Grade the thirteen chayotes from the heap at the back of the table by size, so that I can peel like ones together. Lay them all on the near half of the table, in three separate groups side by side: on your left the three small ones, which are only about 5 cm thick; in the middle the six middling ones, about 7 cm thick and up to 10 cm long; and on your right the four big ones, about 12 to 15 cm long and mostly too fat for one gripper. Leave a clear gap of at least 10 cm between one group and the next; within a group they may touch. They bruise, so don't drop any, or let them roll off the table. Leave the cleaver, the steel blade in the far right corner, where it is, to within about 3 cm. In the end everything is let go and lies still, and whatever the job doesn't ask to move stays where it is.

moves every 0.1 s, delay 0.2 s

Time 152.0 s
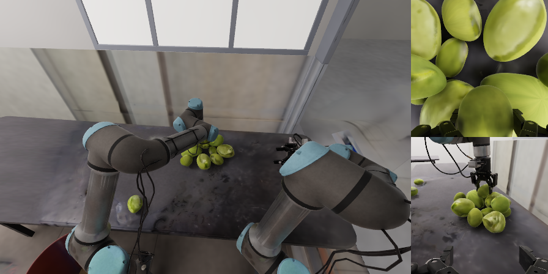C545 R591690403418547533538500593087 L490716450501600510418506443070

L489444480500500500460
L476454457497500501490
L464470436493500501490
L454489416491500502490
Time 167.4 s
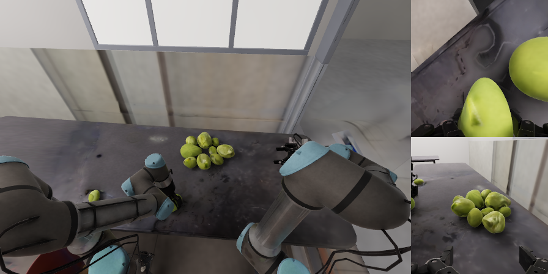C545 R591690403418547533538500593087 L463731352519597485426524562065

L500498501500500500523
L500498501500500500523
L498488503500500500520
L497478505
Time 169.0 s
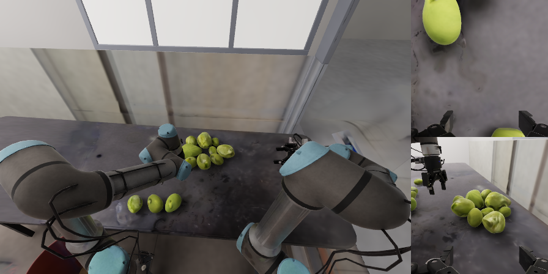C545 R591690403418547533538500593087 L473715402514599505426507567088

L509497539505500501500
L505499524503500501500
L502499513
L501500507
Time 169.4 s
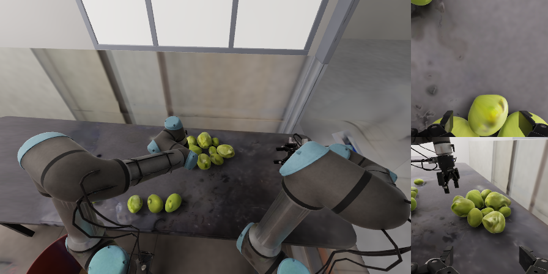C545 R591690403418547533538500593087 L475715413513599510426503567088

L500500504
L500500502
hold
hold
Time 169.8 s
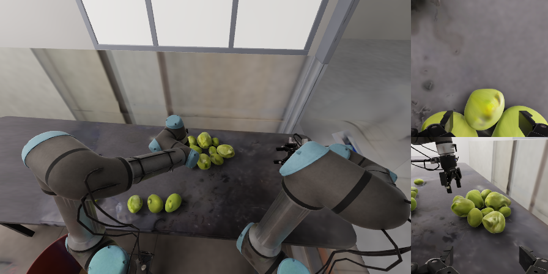C545 R591690403418547533538500593087 L476714414513599511426502567088

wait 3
L501509501
L502519502
L503525503
L503528503
L503528503
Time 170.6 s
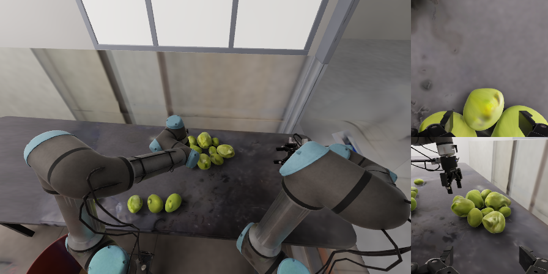C545 R591690403418547533538500593087 L476717415513599511426502567088

L504527503
L504526502
L504526502
L504525502
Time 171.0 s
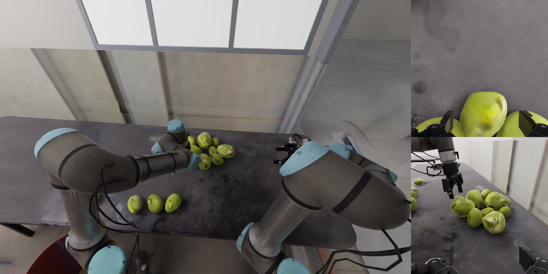C545 R591690403418547533538500593087 L477723416513599511426502567088

L504525502
L504524502
L504523502
L503517501
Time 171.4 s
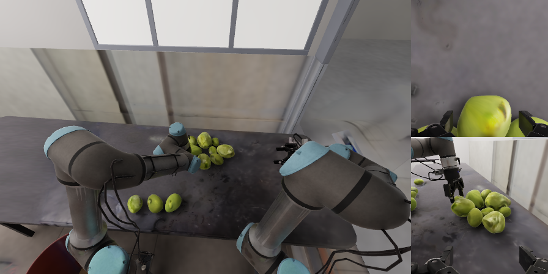C545 R591690403418547533538500593087 L477729417513599511426502567088

L502512500
L502507500
L501504499
L501502499
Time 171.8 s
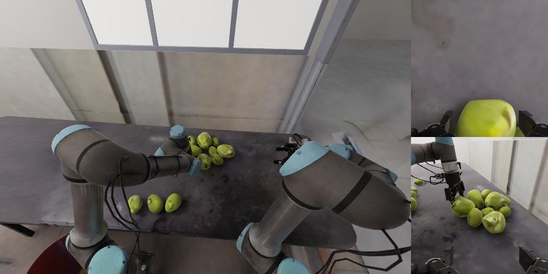C545 R591690403418547533538500593087 L478733417513599511426502567088

hold
hold
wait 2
L500500500500500500460
L500501500500500500460
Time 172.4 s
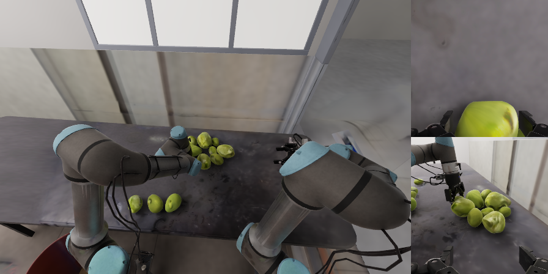C545 R591690403418547533538500593087 L478734417513599511426502567088

L500500500500500500460
hold
L497490501500500500460
L494481502500500499460
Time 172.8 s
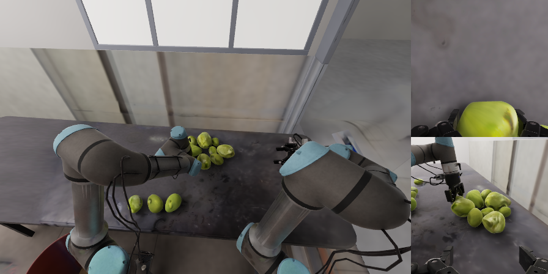C545 R591690403418547533538500593087 L478734417513599511426502567073

L472477492500497500460
L453475482500494499490
L430481469500491500490
L414487458500489500490
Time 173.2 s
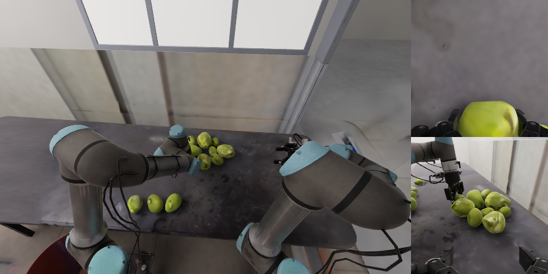C545 R591690403418547533538500593087 L475730416513599511425502566073

L404491451500487500490
L399493448501487500490
L396494446501486500490
L395495445501486500490
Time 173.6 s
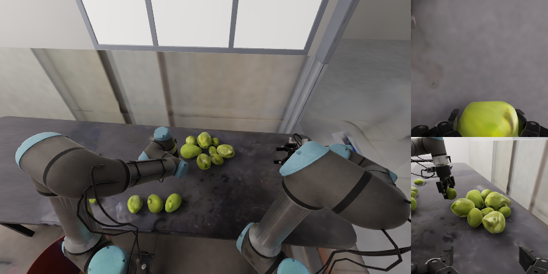C545 R591690403418547533538500593087 L454727405511599511419502559073

L399496447501487500490
L404496449500487499490
L421501457500489499490
L436506465500491499490
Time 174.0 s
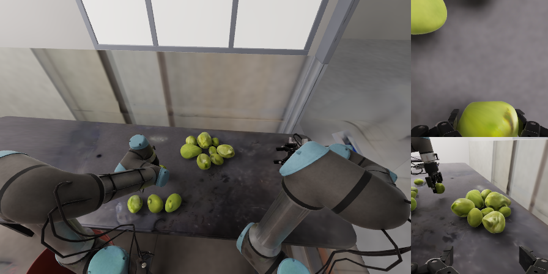C545 R591690403418547533538500593087 L429726392510599513413502550073

L457512476500494500490
L474517486501497500490
L486519493
L493520497
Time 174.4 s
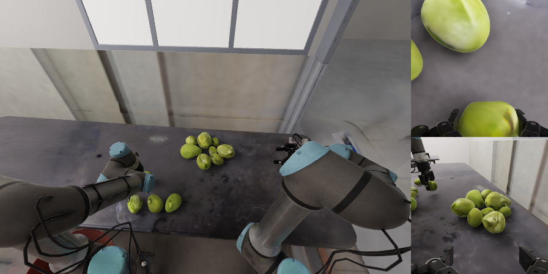C545 R591690403418547533538500593087 L415728384509599514410503544073

L496515498
L498510499
L499506500
L499503500
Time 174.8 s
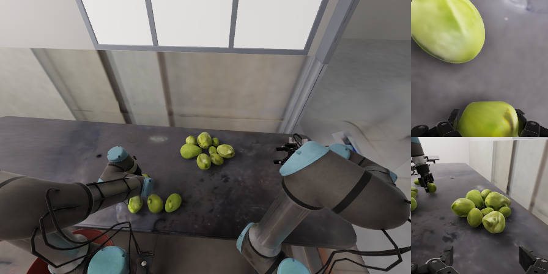C545 R591690403418547533538500593087 L414733383509599514410502543073

hold
hold
hold
hold
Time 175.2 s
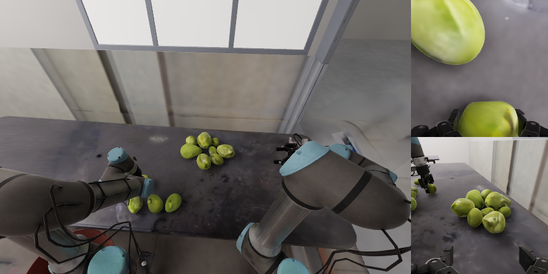C545 R591690403418547533538500593087 L414733383509599514410502543073

hold
L500499500500500500515
L500498500500500500515
L500498500500500500515
L500497500500500500515
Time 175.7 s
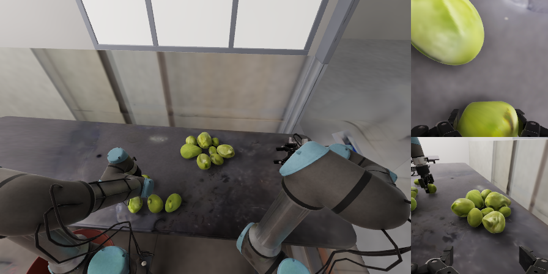C545 R591690403418547533538500593087 L413733383509599514410502543073

L500487499500500500513
L499476498
L511464507499503500500
L524455515499507500500
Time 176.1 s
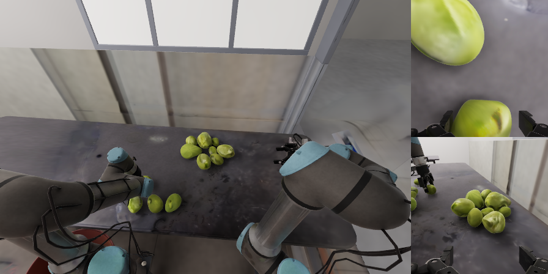C545 R591690403418547533538500593087 L413732383509599514410502543088

L547460533498513500500
L567467548497518501500
L582475560497521501500
L592481567497524501500
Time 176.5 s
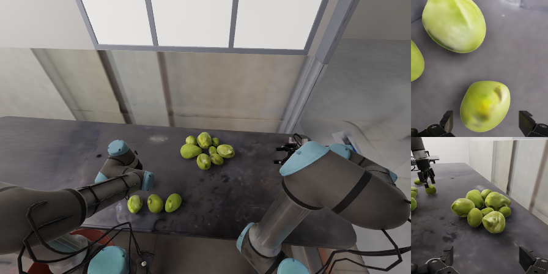C545 R591690403418547533538500593087 L420722388510599513413503549088

L597485571497525502500
L600486572497525502500
L601487573497526502500
L601488573497526502500
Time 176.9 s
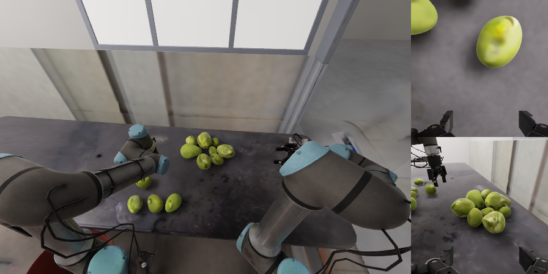C545 R591690403418547533538500593087 L441717405511599508424503565088

L601488573497526502500
L601489573497526502500
L601489573497526503500
L601489573497526503500
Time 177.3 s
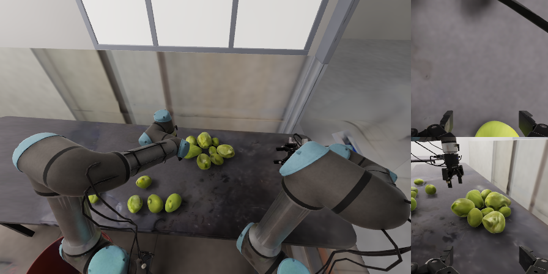C545 R591690403418547533538500593087 L465713423510599503440504580088

L601489573497525503500
L600489573497525503500
L599489572497525503500
L598489572498525503500
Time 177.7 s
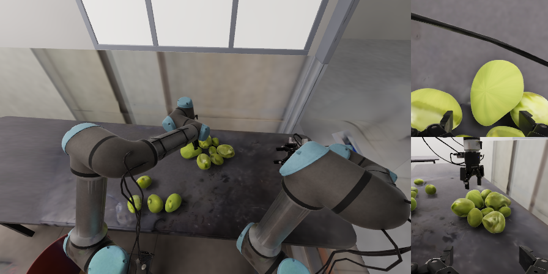C545 R591690403418547533538500593087 L491710444508600499460505592088

L587499563498523503500
L576508554499520503500
L553519536499514502500
L534526522499509501500
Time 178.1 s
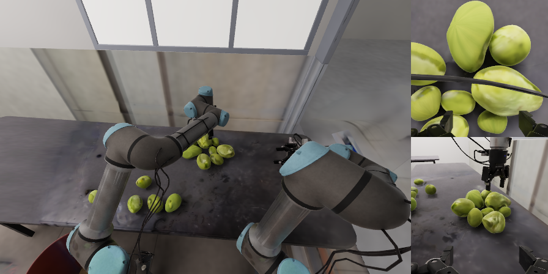C545 R591690403418547533538500593087 L511708459505600496477505597088

L519523511499505501500
L510518505
L506512502
L504508500
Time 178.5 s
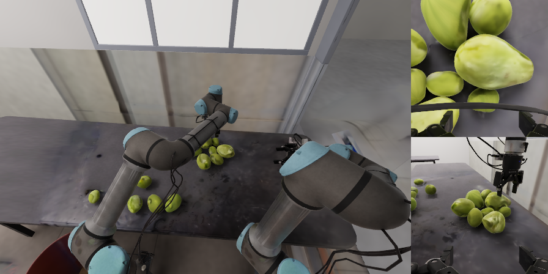C545 R591690403418547533538500593087 L518712465504600495484506599088

L502505500
L502504499
L501502499
hold
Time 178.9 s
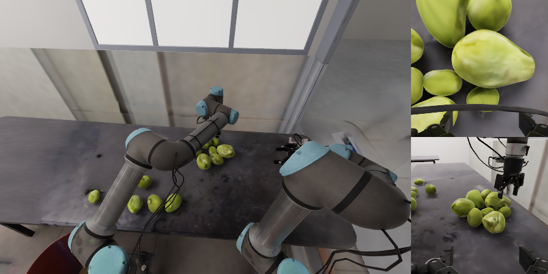C545 R591690403418547533538500593087 L519714465504600495484506599088

hold
hold
hold
hold
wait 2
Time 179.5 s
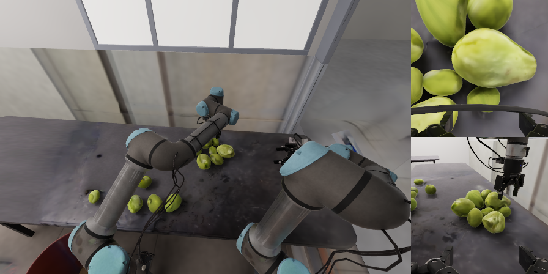C545 R591690403418547533538500593087 L519715465504600494485506599088

L500498501
L500498501
L499507500501498499492
L498515500502496499492
L497527499503493499492
L496537498503491500490
L497537498502492500500
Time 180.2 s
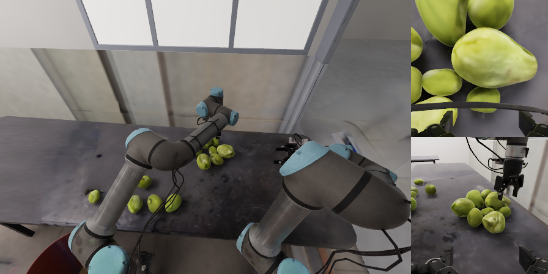C545 R591690403418547533538500593087 L519717465504600495483505598081

L498534497502494500500
L499530498501497500500
L501527498
L501525498
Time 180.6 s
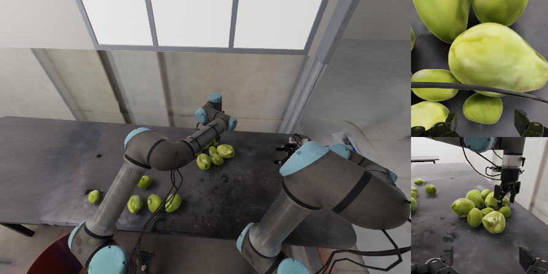C545 R591690403418547533538500593087 L518725464505600498476503597078

L501525498
L501526498
L501526498
L501520499
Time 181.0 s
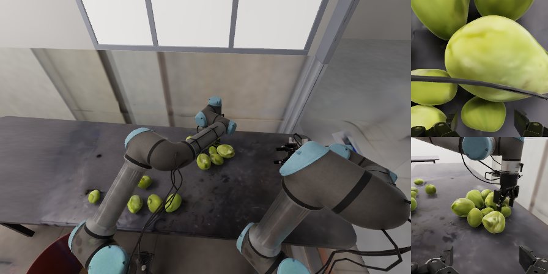C545 R591690403418547533538500593087 L518730464505600499476503597078

L501515499
L500511499
L500508499
L500507499
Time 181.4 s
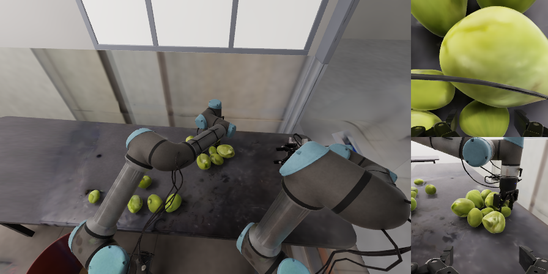C545 R591690403418547533538500593087 L519733464505600499476503597078

L500505499
L500504499
hold
hold
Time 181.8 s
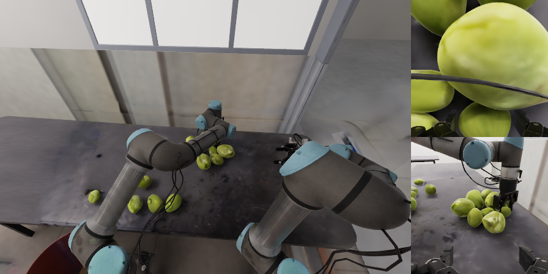C545 R591690403418547533538500593087 L519735464505600498476503597078

hold
hold
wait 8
L500499500500500500460
L500499500500500500460
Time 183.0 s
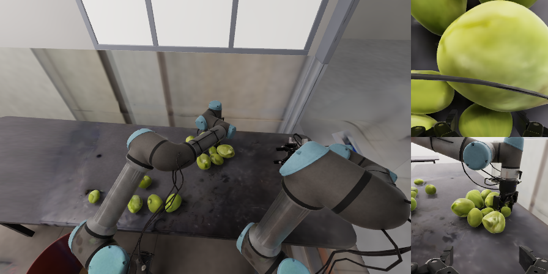C545 R591690403418547533538500593087 L519735464504600498476503597078

L500499500500500500460
hold
L500488500500500500460
L500477500500500500460
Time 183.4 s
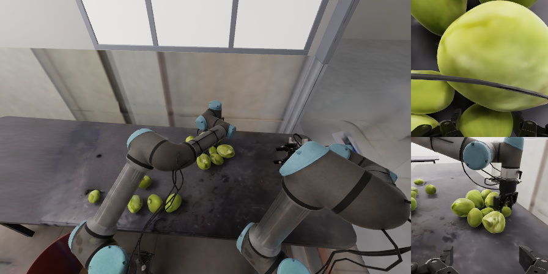C545 R591690403418547533538500593087 L519735464504600498476503597069

L499457500500500500460
L498439500
L490428496
L482422492
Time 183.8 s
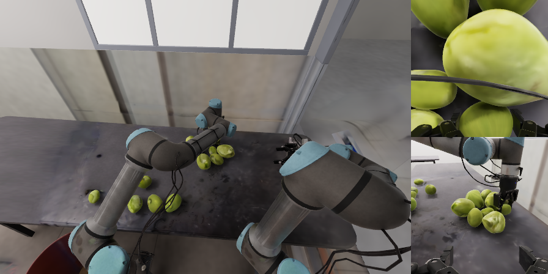C545 R591690403418547533538500593087 L519728464504600498476503597069

L465429485500498500490
L452437478
L432458469500493500490
L416475461500489500490
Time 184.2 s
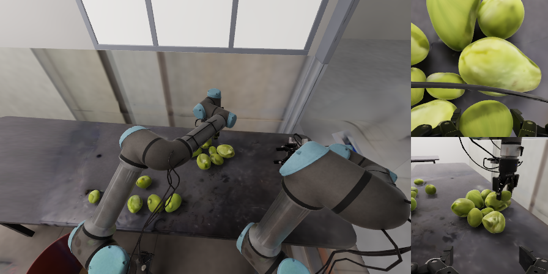C545 R591690403418547533538500593087 L512709460504600498475503597069

L404492456500487500490
L396504452500486500490
L392512450500486500490
L389517449500487500490
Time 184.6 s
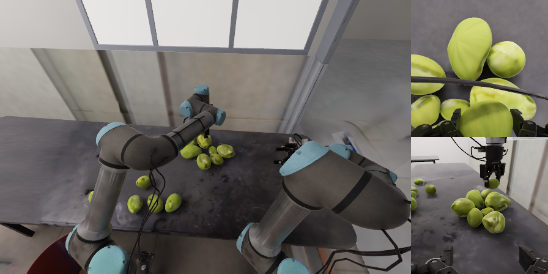C545 R591690403418547533538500593087 L494704452505600498468503595069

L389519448500487500490
L388519448500487500490
L389520447500487500490
L389520447500488500490
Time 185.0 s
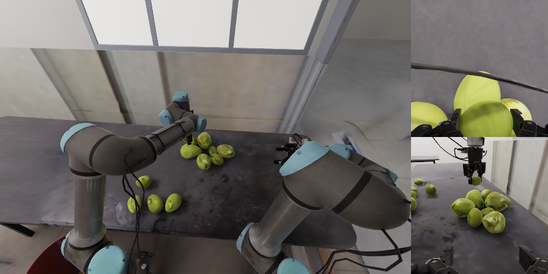C545 R591690403418547533538500593087 L467708439505600499457503590069

L389520447500488500490
L389520447500488500490
L389519448500488500490
L389519448500488500490
